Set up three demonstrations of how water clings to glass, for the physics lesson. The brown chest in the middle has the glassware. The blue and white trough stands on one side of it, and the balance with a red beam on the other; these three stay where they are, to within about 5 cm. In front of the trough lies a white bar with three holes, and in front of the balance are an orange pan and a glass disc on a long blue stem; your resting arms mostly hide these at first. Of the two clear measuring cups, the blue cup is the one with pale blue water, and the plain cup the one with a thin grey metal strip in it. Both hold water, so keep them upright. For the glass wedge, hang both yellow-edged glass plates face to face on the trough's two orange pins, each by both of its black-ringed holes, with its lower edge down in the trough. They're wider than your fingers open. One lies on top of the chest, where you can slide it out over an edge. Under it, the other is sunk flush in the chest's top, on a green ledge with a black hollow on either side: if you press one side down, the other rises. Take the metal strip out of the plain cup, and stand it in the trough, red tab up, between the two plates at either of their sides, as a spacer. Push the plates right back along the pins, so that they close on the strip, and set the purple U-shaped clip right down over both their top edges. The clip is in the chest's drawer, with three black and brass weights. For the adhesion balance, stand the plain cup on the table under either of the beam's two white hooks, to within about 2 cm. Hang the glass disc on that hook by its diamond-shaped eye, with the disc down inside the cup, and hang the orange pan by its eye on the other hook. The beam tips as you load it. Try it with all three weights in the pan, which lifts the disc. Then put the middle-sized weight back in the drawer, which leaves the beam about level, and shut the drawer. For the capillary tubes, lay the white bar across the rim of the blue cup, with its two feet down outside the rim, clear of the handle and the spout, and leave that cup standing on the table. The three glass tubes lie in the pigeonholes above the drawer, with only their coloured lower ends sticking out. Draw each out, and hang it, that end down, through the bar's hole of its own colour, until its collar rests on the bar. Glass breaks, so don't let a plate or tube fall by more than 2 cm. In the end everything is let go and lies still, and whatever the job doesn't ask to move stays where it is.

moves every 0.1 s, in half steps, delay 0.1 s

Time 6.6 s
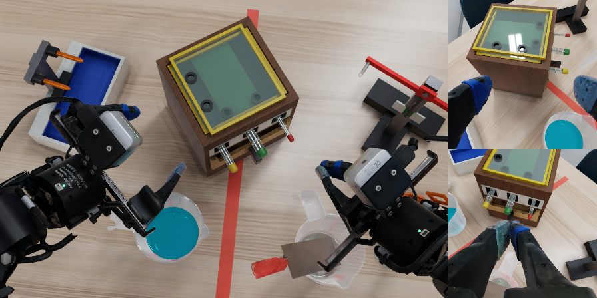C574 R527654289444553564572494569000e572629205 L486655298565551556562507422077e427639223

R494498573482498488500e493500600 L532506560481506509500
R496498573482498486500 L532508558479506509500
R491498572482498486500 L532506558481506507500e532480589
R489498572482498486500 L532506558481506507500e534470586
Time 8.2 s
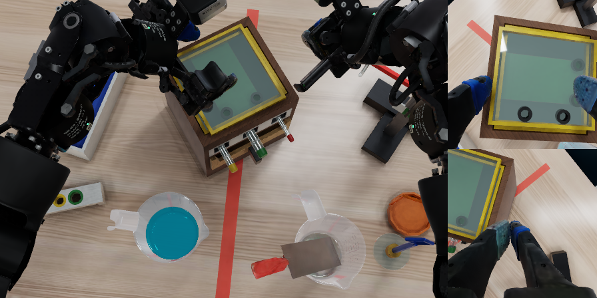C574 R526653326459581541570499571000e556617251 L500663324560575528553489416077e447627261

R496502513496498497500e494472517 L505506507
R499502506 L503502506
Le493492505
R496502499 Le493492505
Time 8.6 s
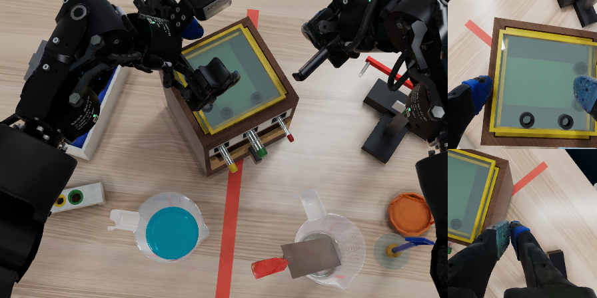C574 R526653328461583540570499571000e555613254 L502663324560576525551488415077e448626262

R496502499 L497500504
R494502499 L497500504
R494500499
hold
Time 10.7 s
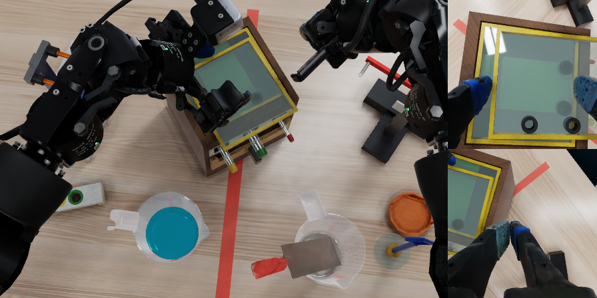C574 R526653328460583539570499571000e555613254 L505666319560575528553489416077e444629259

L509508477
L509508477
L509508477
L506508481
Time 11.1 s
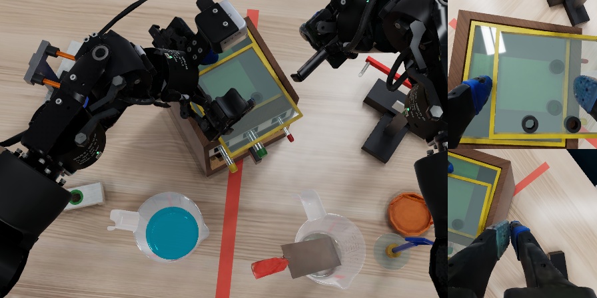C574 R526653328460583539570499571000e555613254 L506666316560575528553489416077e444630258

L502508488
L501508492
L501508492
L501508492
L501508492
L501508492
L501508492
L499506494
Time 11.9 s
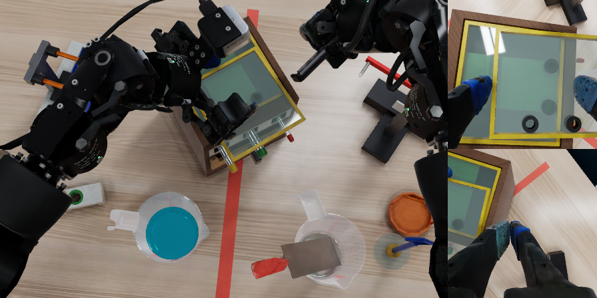C574 R526653328460583539570499571000e555613254 L506666315560575528553489416077e444630258

L499506496
L499506496
L497506496
L497506496
L497506496
L499506496
L499506496
L497506496
L497504496
L499504496
L499504496
L493494509
L487482520
L482458513497492496500
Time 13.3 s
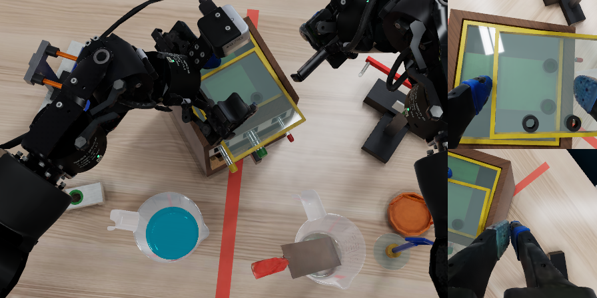C574 R526653328460583539570499572000e555613254 L506666315561575525551486415077e443630258

L480432505498482488500
L485430492499476478500
L493436481500472470500
L492454473496470470500
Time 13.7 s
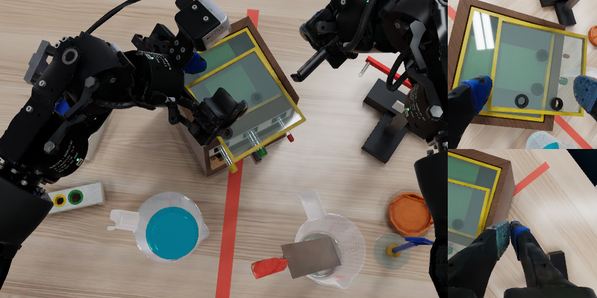C574 R526653328460583539570499572000e555613254 L502660309564572527562472427077e437632252

L493458475498468470500
L493460481500468470500
L492464483500468470500
L490466487500468472500
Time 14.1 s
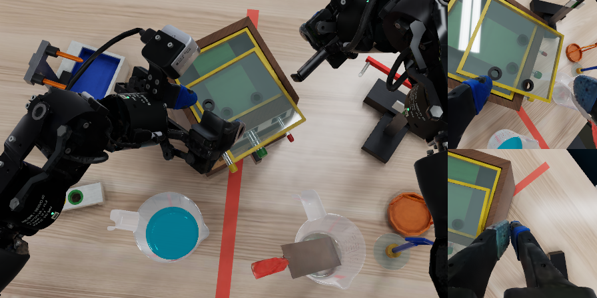C574 R526653328460583539570499572000e555613254 L501658302569563534569457442077e433637243

L490468487498468472500
L491470491498466472500
L489470493500466472500
L489472493500466472500
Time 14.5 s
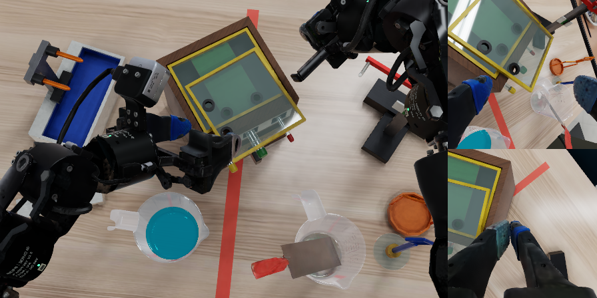C574 R526653328460583539570499572000e555613254 L499657295571554545570439463077e431641229

L489472495498466470500
L490474497498466470500
L488476502498466472500
L488480502497466474500
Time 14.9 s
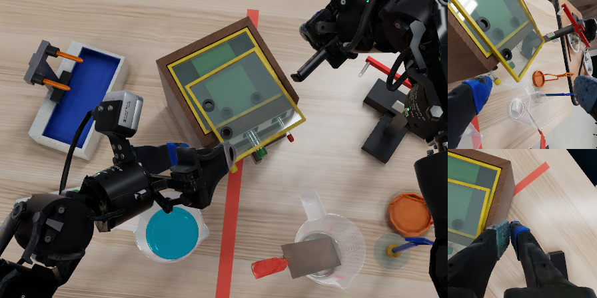C574 R526653328460583539570499572000e555613254 L499656291571545554563425479077e434643219

L486480504497464474500e543512442
L489482506497464474500e551510441
L489484508496462472500
L491490509497464474500
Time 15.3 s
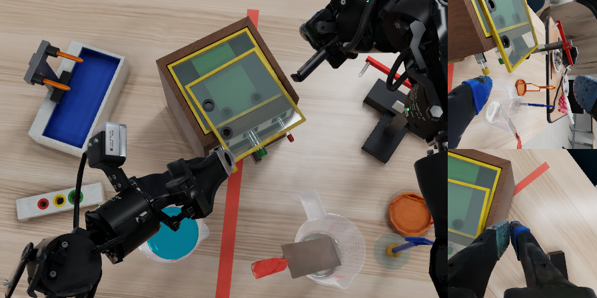C574 R526653328460583539570499572000e555613254 L499656288566538565551414499077e442645207

L493494509497464474500
L497500510497464474500
L499506508495464474500
L503510510493466475500
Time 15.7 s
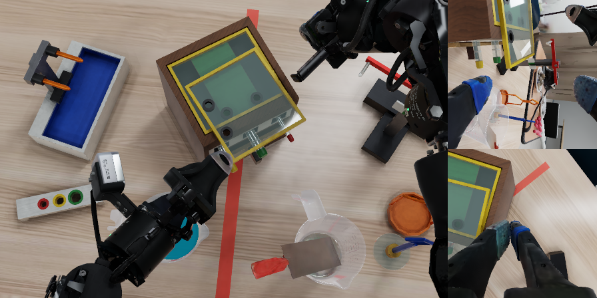C574 R526653328460583539570499572000e555613254 L501659287557531576530406516077e451644198

L503512510493468477500e528496486
L498506512498476486500e506500499
L494504517501486496500
L491502523504488499500
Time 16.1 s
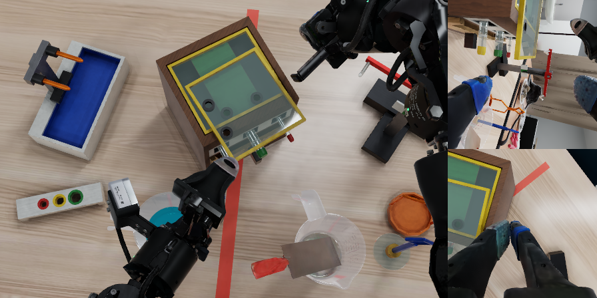C574 R526653328460583539570499572000e555613254 L504662286552530580518405524077e455643195

L491504525504488499500
L491498525506488499500
L489498526506488499500e496508517
L491498525506490497500e494508519
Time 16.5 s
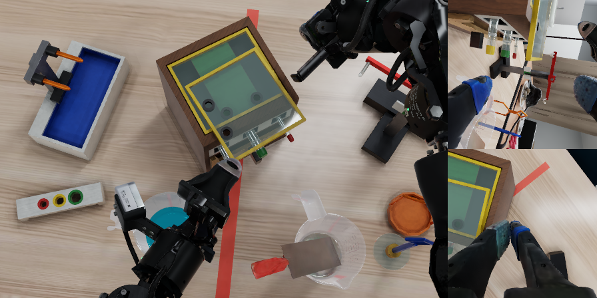C574 R526653328460583539570499572000e555613254 L505666287550530581514405526077e456643196

L491498525506492499500
L487494524506490501500
L485488524506490503500
L485484522506492503500
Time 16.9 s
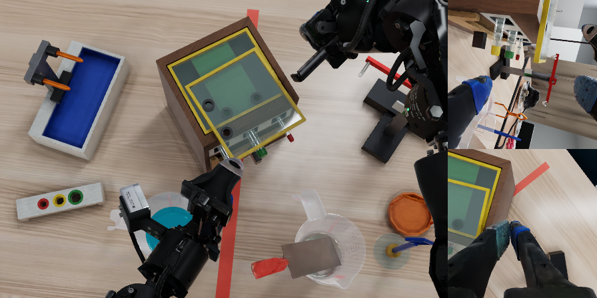C574 R526653328460583539570499572000e555613254 L505667287550530582513405527077e456644197

L485484522506492503500
L485486522506492503500
L485486522506492501500
L488488516504496501500
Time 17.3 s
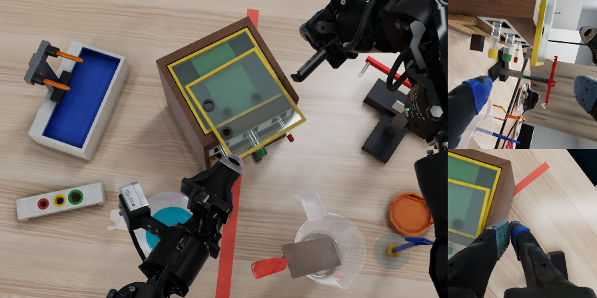C574 R526653328460583539570499572000e555613254 L505666288548529583514404525077e456644197

L491494509
L495496505
L496498503
hold
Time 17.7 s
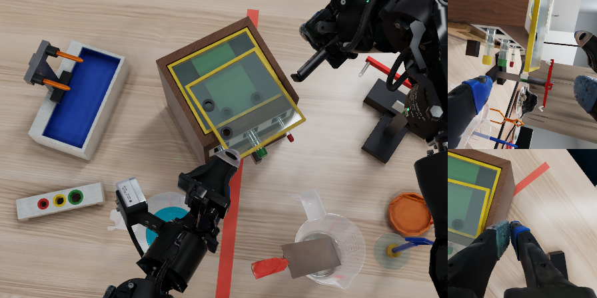C574 R526653328460583539570499572000e555613254 L504665289547528584513404524077e456644198

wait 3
L500500500500500500460
L500500500500500500460
L500500500500500500461
L500500500500500500480
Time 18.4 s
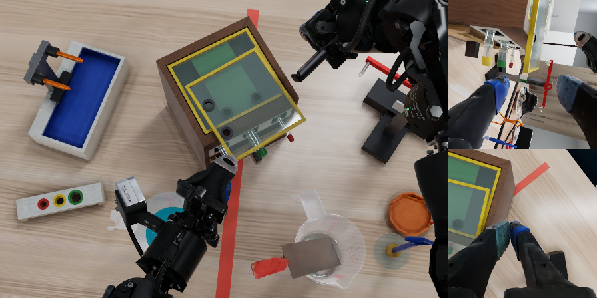C574 R526653328460583539570499572000e555613254 L504665290547528584513404524033e456644198

L500500500500500500492
hold
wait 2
L503504508
L504506514
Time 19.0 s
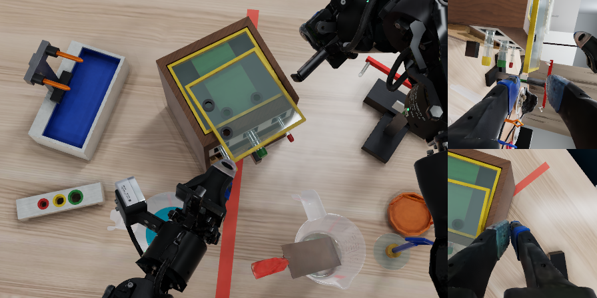C574 R526653328460583539570499572000e555613254 L504665290547528584514404524025e456644198

L507510519
L509510519
L508506517
L505504509
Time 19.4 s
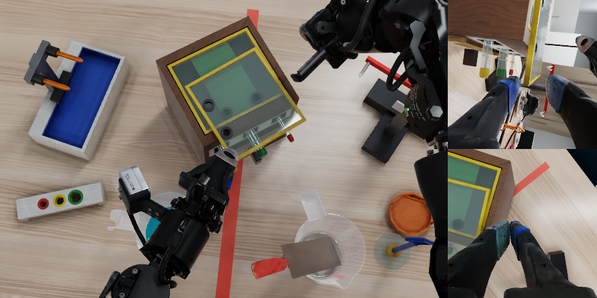C574 R526653328460583539570499572000e555613254 L505666294547528584514404524025e457645202

L505504507
L507506509
L508506513
L508506513
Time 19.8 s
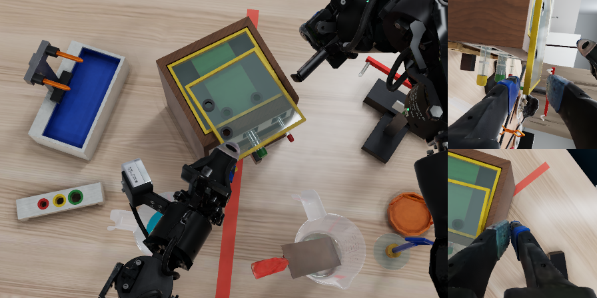C574 R526653328460583539570499572000e555613254 L505667297546528584515404524025e458646204

L507504509
L504502503
hold
L504502497
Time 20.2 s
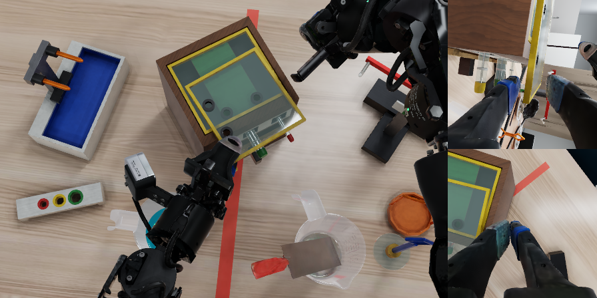C574 R526653328460583539570499572000e555613254 L506667297546528584514404524025e459646205

L504502497
L504502497
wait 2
L502500498500500500475
L500500500500500500475
L500500500500500500488
L500502500500500500492
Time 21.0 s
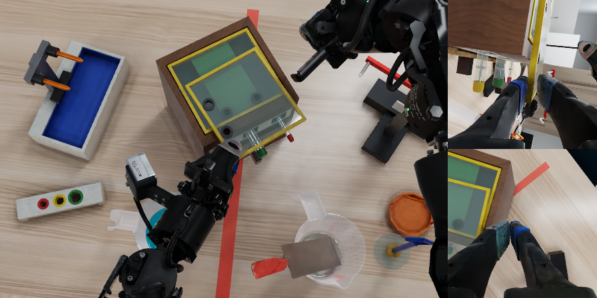C574 R526653328460583539570499572000e555613254 L506667297547527584514404524009e459646205

L500502500500500500493
L500502500500500500493
hold
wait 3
L498484500513500492493
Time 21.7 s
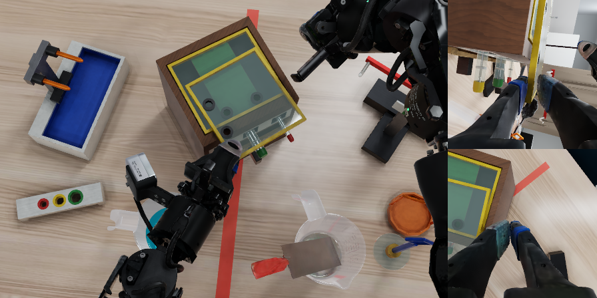C574 R526653328460583539570499572000e555613254 L506667297547527584514404523009e458646205

L494464501526500484493
L486450502532500482494
L480448503532500484500
L452428506525500493500
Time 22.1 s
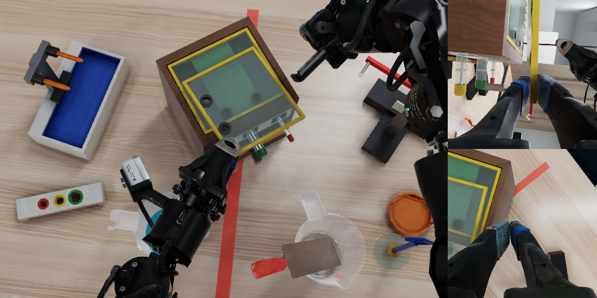C574 R526653328460583539570499572000e555613254 L504661297549507587503400507005e455646204

L429416510512502502500
L415430515510504515496
L423452516509510523496
L441472514507508521496e483500506
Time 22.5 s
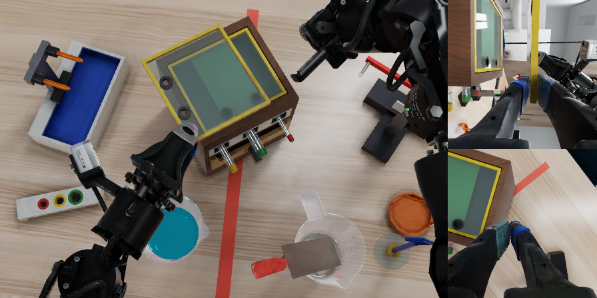C574 R526653328460583539570499572000e555613254 L489652299553511584514401504005e447645204

L440472516507508525496e483500512
L434474519506512529496
L452474517509508521496
L458476516507508521496e489502520
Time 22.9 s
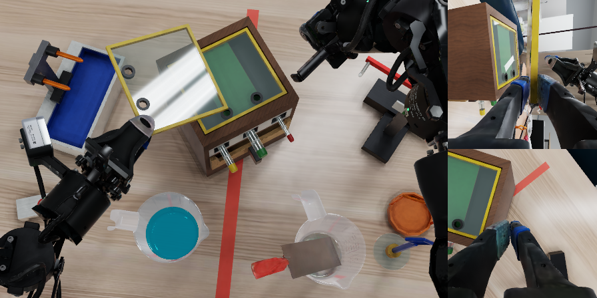C574 R526653328460583539570499572000e555613254 L478651302554520581530405503005e441645207

L457480512504514528496e487502526
L440476522506510533496
L448478519507512535496
L458486516503514536496
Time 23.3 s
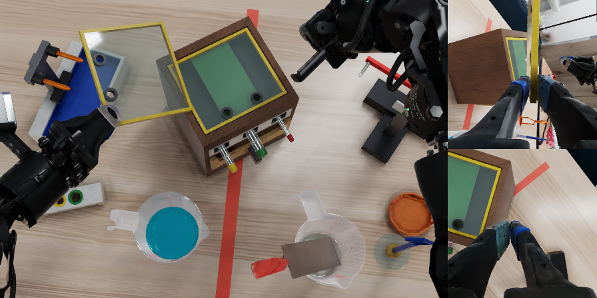C574 R526653328460583539570499572000e555613254 L470651303557534575550414501005e436644212

L461490513503516536496e481496539
L466492515503516536496e491498538
L472490516502514532496
L476492515503516534496
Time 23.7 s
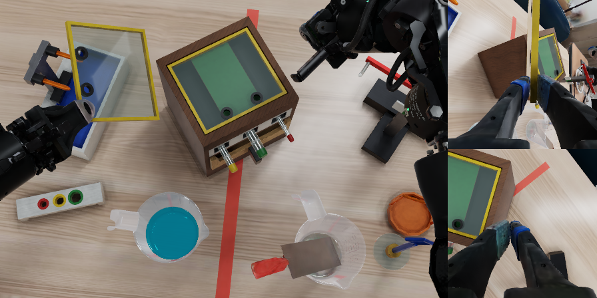C574 R526653328460583539570499572000e555613254 L462652305554550567570429497005e430642219

L480498513503516536496
L485502510501516536496e480484533
L487504512501518536496e482484533
L490502513503518534496
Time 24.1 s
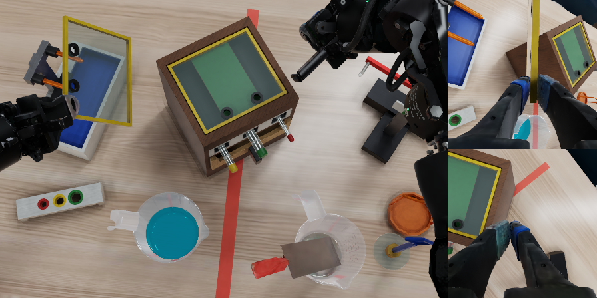C574 R526653328460583539570499572000e555613254 L458655306546565560585448490005e425638225

L490506513501518534496
L493510511501518534496
L494512513501518536496
L496516513499518536496
